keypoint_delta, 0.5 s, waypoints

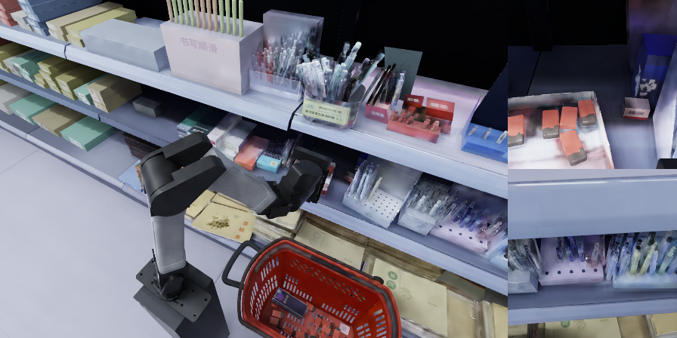R 492 475 214, 43 65 63, 84 -2 -55, 73. L 165 631 519, 51 37 78, 84 -1 -54, 33. Camera 1287, -1 73 68, 100 1 0

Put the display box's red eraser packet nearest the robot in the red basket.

R500500500 L503510507482510510487508500
